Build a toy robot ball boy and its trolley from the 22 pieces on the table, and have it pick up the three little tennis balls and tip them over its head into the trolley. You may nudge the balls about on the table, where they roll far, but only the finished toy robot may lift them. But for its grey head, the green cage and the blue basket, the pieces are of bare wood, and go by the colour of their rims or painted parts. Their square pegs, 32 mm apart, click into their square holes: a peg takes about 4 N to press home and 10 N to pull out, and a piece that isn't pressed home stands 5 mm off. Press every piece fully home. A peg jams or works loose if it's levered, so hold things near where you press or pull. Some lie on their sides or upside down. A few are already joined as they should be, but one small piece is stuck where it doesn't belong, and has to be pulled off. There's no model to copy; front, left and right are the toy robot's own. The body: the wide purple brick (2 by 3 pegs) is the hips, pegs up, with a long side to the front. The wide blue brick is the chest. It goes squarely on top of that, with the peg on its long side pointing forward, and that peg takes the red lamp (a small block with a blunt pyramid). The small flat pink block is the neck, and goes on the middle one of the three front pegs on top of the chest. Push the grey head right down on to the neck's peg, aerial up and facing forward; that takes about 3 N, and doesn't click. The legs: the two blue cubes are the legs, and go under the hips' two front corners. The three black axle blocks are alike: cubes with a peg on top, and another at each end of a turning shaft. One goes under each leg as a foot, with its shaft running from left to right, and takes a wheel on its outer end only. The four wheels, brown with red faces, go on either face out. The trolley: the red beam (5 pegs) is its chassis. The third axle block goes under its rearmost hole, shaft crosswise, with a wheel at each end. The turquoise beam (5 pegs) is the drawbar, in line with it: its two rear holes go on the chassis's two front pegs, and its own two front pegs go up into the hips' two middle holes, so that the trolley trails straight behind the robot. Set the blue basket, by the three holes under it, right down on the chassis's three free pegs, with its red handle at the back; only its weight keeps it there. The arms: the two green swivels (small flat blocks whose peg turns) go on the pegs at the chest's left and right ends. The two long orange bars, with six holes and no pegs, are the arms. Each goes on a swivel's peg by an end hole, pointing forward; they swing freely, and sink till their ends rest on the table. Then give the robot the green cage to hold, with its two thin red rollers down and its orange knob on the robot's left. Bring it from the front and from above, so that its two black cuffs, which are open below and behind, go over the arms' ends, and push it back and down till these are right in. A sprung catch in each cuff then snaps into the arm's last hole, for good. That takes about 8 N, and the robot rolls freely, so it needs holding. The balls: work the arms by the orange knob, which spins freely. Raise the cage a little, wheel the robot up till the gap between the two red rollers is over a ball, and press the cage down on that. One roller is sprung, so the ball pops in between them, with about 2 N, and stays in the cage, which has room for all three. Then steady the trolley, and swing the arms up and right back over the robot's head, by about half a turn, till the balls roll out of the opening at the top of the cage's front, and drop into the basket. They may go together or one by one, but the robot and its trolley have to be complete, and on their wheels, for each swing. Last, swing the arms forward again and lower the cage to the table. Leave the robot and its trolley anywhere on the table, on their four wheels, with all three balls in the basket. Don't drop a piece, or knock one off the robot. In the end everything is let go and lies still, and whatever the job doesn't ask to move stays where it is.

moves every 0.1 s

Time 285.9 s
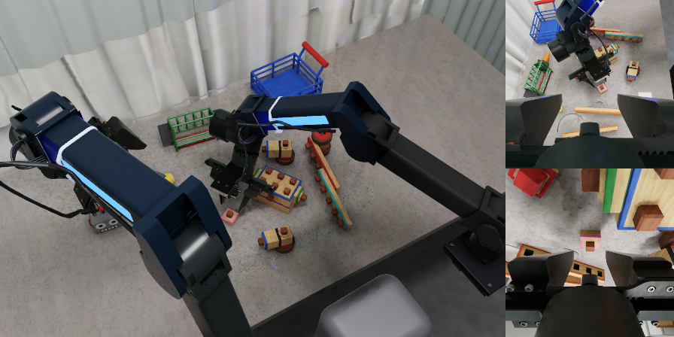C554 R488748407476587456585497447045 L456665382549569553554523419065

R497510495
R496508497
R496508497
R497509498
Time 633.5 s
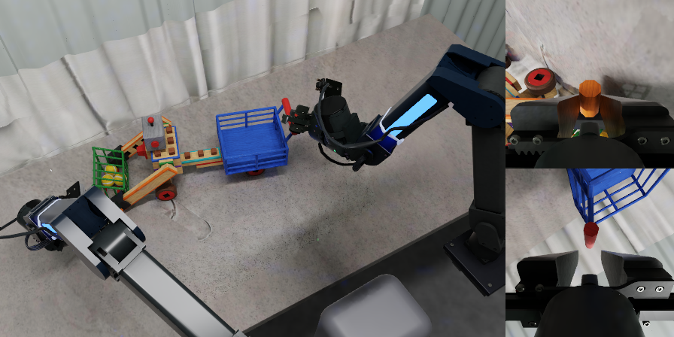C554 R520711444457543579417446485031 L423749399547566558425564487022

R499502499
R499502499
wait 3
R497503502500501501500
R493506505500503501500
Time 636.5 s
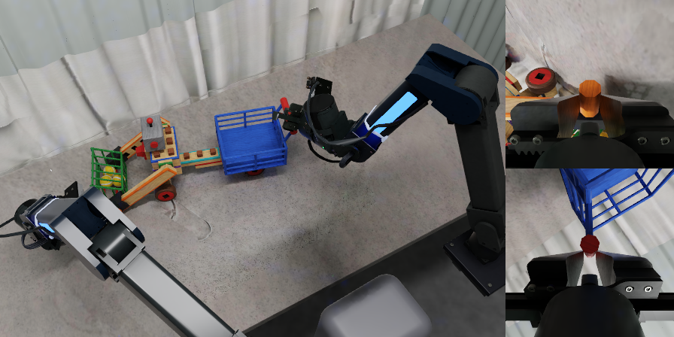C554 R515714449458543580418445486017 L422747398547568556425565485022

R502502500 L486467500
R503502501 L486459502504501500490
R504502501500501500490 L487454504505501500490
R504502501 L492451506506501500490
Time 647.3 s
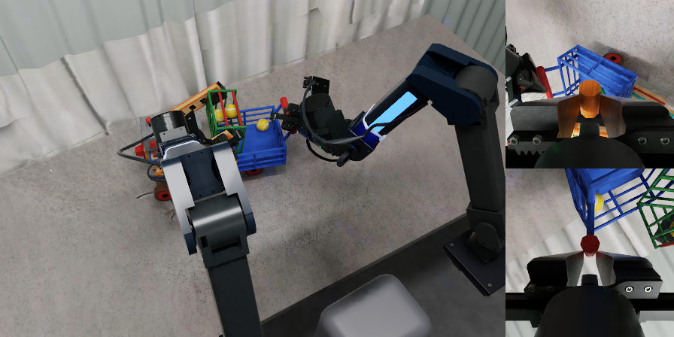C554 R515714449460544580415449486017 L489707413548567556425565487022

L499498501
L499498501
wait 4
R499500499 L495492499
L490484498
L484478497
R500499500 L480477496
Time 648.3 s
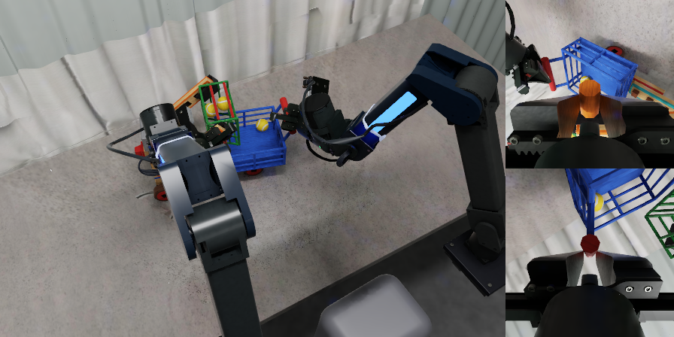C554 R515714449460545580415449486017 L485701413548566557426565487022

L479479494
L479481493
L489490495
R499499500 L498499498
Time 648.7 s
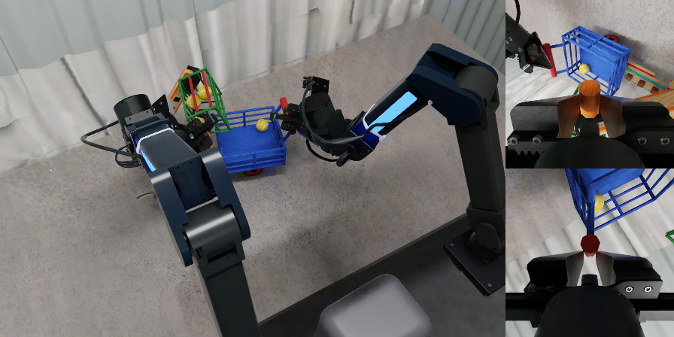C554 R515714449460545580415449486017 L477694411547566558425565487022

L511511500
L519518502
L516515502
L511513503
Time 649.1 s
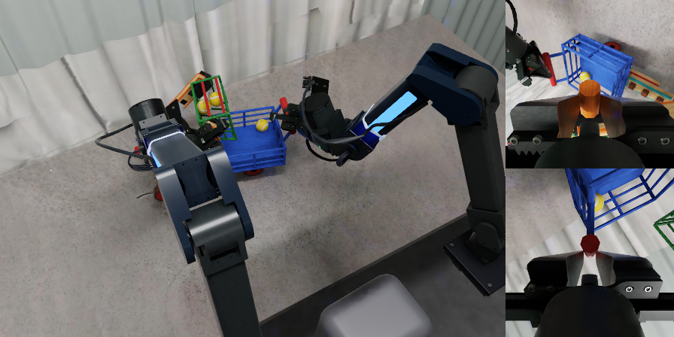C554 R515714449460545580415450486017 L482698412548567557425564487022

L510514503
L512516502
L511514502
L506508502
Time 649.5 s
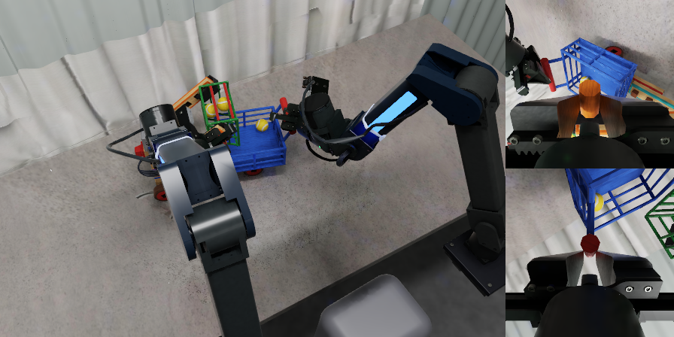C554 R515714449460545580415450486017 L486702412548567557425565487022

L505507501
L505508501
L506510501
R500500500 L506510500
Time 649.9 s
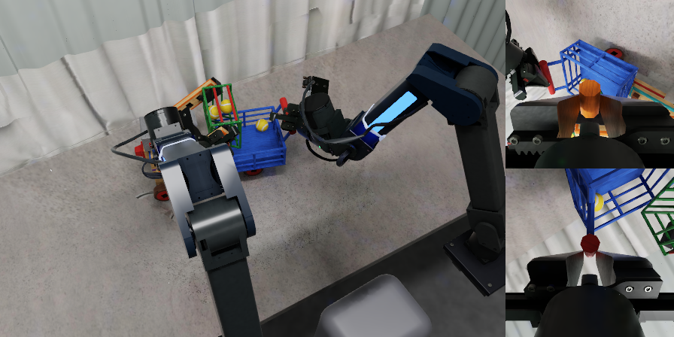C554 R515714449460545580415450486017 L487705413548567557425565487022

L506509500
L504508501
L503505501
L502503500
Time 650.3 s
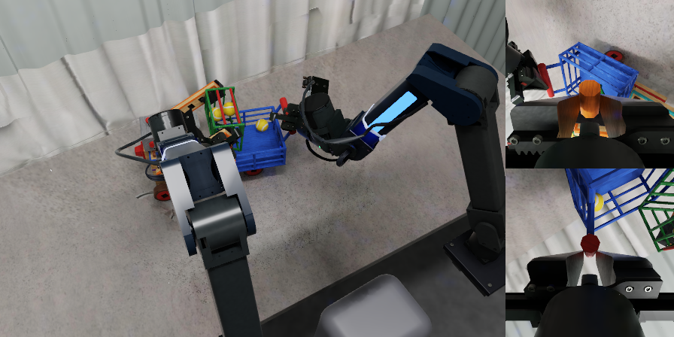C554 R515714449460545580415450486017 L488706413548567557425565487022

R501500500 L501503500
L501503500
L501503500
L501502499
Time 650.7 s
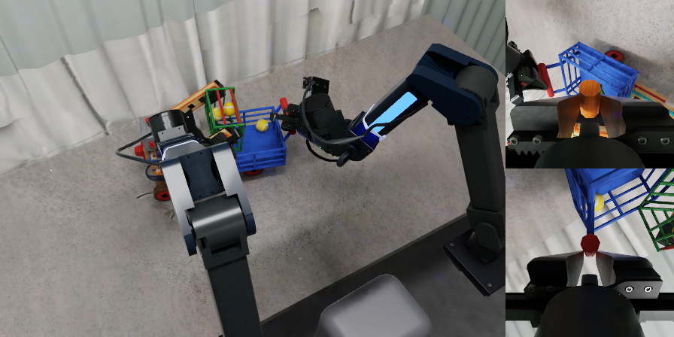C554 R515714449460545580415449486017 L488706413548566557425565487022

L501502500
hold
hold
hold
hold
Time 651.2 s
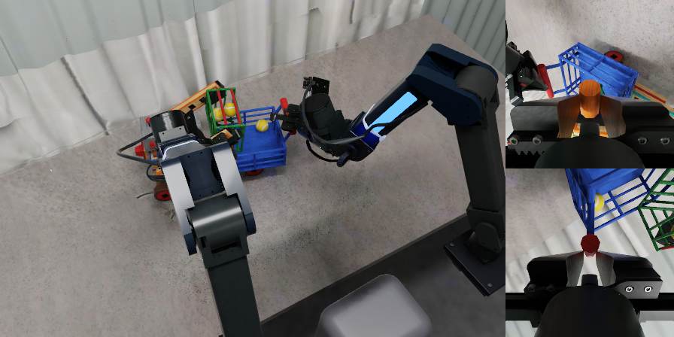C554 R515714449460545580415450486017 L489707413548567557425565487022

hold
hold
hold
hold
hold
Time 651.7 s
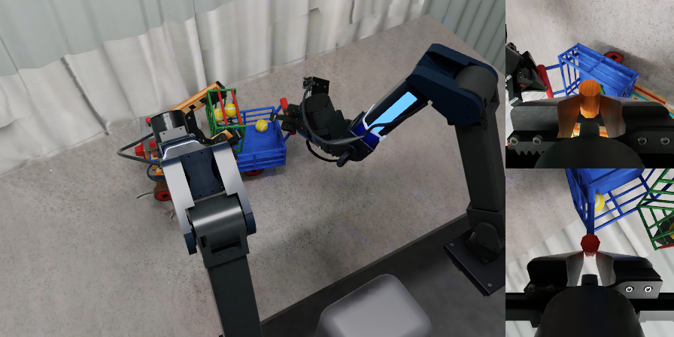C554 R515714449460545580415450486017 L489707413548567557425565487022

hold
hold
hold
hold
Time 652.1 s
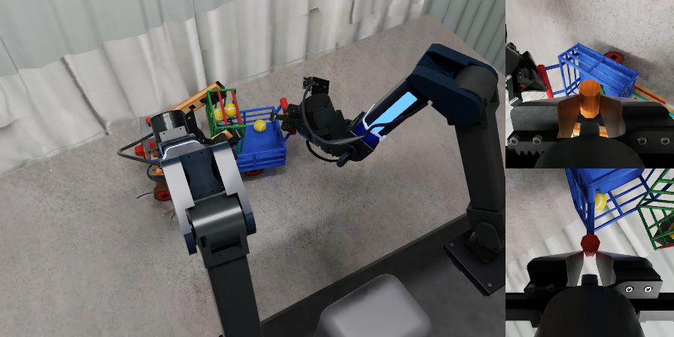C554 R515714449460545580415450486017 L489707413548567557425565487022

hold
hold
hold
hold
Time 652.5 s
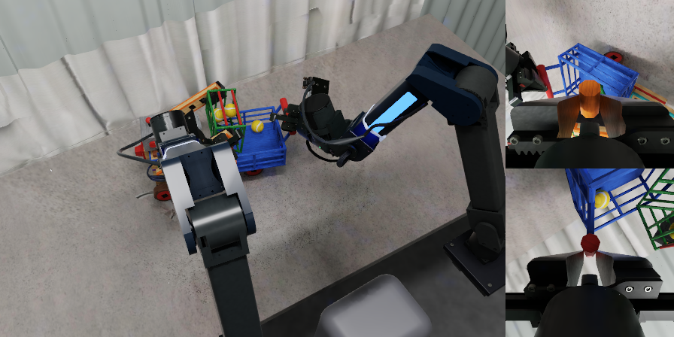C554 R515714449460545580415450486017 L489707413548567557425565487022

hold
hold
hold
hold
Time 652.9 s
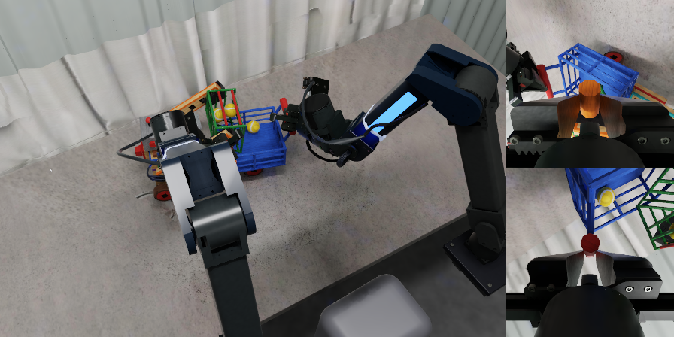C554 R515714449460545580415449486017 L489707413548567557425565487022

hold
hold
hold
hold
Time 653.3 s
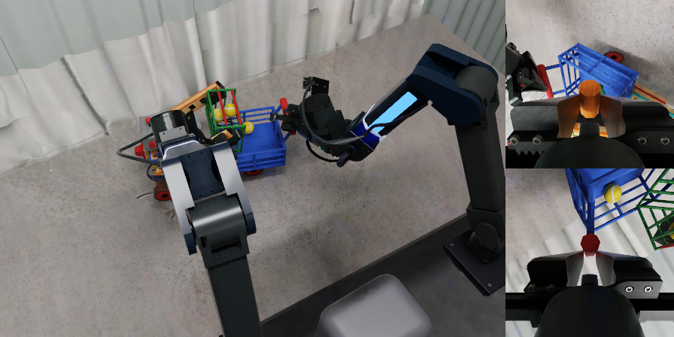C554 R515714449460545580415449486017 L489707413548567557425565487022

hold
hold
hold
hold
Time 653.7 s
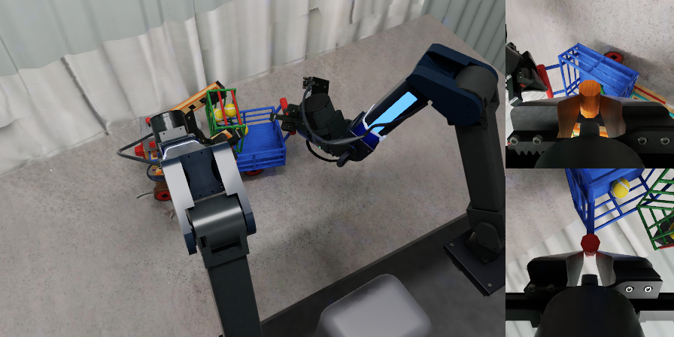C554 R515714449460545580415449486017 L489707413548567557425565487022

hold
R499499500 L495492499
R498498500500500499490 L490485497
R498498500 L483477497
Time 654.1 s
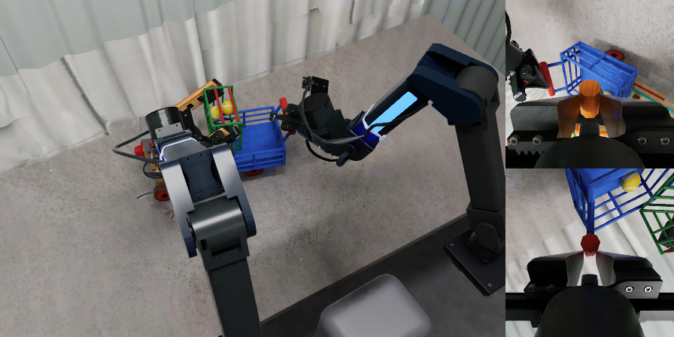C554 R514714449460545580415450486017 L486703412548567557425565487022

R498498500500501498490 L478475496
R499498500 L475477495
R500498500501501498490 L474479493
R501498501 L472482493
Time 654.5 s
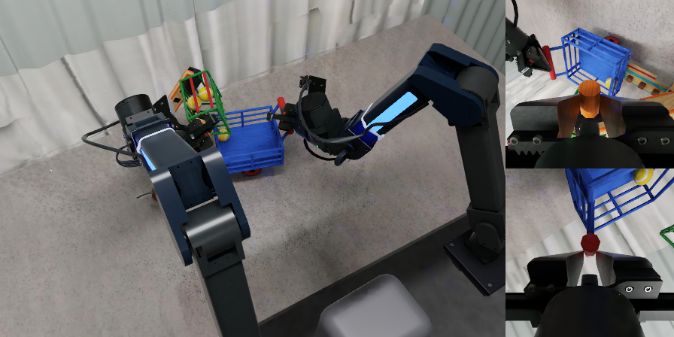C554 R513713448460545580414451485017 L476693411547567558425565486022

R501498501501501497490 L471485493
R501498501 L471489493
R502499501 L470491493
R502500501 L469495492
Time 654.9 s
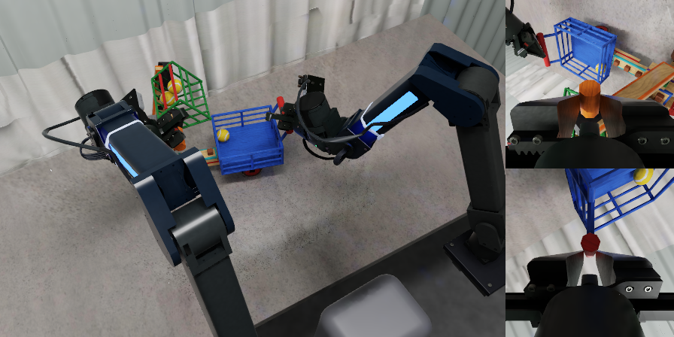C554 R513713448461545580414452485017 L463687409546567558425565485022

R502500501 L469498492
R503500501 L470502493
R503500502 L470504493
R503501502 L471508493500503500490
